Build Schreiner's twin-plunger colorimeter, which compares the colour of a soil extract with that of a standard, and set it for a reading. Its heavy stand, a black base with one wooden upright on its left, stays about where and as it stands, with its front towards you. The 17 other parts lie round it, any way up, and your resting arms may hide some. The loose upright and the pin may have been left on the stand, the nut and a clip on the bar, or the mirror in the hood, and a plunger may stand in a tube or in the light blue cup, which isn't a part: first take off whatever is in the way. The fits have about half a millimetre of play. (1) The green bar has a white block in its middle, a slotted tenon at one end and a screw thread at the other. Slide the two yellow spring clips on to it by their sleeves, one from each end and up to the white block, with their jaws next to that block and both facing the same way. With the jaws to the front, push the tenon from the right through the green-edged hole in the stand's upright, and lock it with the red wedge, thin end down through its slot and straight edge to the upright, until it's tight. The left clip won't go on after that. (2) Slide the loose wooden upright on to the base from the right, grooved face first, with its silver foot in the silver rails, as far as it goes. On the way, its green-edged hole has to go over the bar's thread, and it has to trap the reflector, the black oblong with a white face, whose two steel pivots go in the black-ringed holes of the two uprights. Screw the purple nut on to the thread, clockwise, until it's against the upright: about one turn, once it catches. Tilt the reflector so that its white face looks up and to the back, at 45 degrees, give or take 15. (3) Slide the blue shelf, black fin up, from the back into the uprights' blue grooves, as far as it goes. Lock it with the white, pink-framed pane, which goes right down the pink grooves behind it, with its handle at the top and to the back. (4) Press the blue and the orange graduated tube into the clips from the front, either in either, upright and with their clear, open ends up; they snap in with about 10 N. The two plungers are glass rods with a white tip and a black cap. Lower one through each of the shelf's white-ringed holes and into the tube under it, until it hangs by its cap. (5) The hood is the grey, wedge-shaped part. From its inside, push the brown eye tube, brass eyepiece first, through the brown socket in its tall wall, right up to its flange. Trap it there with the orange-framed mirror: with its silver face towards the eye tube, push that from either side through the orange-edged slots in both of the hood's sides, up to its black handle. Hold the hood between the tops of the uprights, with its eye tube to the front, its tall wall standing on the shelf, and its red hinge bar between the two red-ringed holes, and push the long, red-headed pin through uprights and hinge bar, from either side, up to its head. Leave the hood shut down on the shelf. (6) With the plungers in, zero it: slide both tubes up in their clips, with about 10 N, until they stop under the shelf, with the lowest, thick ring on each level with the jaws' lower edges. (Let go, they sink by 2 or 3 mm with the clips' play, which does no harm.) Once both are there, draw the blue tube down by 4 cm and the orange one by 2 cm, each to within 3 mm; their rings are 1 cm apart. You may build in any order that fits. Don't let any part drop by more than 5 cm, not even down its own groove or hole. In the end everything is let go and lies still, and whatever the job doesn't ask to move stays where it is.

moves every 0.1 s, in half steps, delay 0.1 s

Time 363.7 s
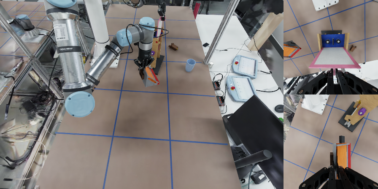C555 R505673423495600498595505532007 L543638518527596489532502595009

L492508501
L493508503
L493508505
L493508505
L497508503
L499510503
L499510503
L498510501
L498510501
L498510501
L498510501
L500500500
hold
L501498502
L501496502
L501496502
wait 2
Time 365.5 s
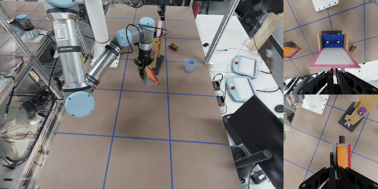C555 R505673423495600498595505532007 L543638518526596489532502595009

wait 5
L501496502
L501492502
L500492500
L500492500
L497494499
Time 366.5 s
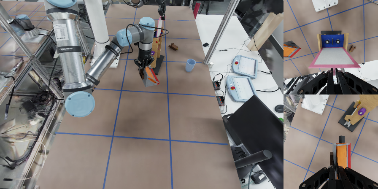C555 R505673423495600498595505532007 L544637519526596490532501595009

L497498499
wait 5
L498502501497502499491
L499502503495502498491
L499506503
